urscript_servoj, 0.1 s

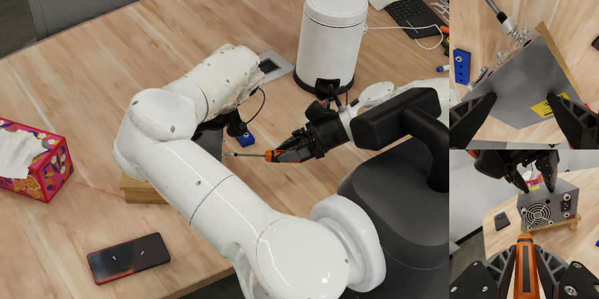R joints -39 -16 8 -109 75 7 24, 397 -98 142, 36 82 -44, 80 -52 -31, 24. L joints -12 -77 25 -79 9 -4 -67, 534 24 165, 37 12 -92, -29 96 1, 75. Camera -272 488 1072, 58 -38 -72, -55 -84 1
servoj([-0.6804, -0.2819, 0.1406, -1.9069, 1.3113, 0.1166, 0.4134]) # right
rq_move(180) # right
servoj([-0.2113, -1.3424, 0.4438, -1.3783, 0.1570, -0.0619, -1.1764]) # left
rq_move(20) # left

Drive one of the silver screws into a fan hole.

servoj([-0.6892, -0.2479, 0.1278, -1.9946, 1.1602, 0.0579, 0.2851]) # right
rq_move(255) # right
servoj([-0.1981, -1.3415, 0.4473, -1.3766, 0.1478, -0.0689, -1.1762]) # left
rq_move(22) # left
